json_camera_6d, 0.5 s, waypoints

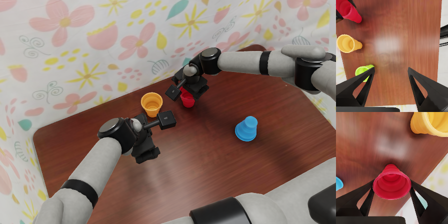R 77 -72 1080, -1 50 86, -72 -60 34, 77. L -55 93 848, 30 37 88, 36 81 -46, 81. Camera 969, 0 -50 -87
{"right": {"position": [0.077, -0.072, 1.080], "rotation": [-0.692, 0.619, -0.370, -0.721, -0.602, 0.342], "gripper": 0.077}, "left": {"position": [-0.055, 0.093, 0.848], "rotation": [0.884, -0.454, -0.112, 0.359, 0.813, -0.458], "gripper": 0.081}}

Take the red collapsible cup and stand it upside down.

{"right": {"position": [0.072, -0.075, 1.034], "rotation": [-0.684, 0.385, -0.619, -0.671, -0.665, 0.328], "gripper": 0.070}, "left": {"position": [-0.053, 0.078, 0.864], "rotation": [0.733, -0.562, -0.384, 0.387, 0.808, -0.445], "gripper": 0.081}}
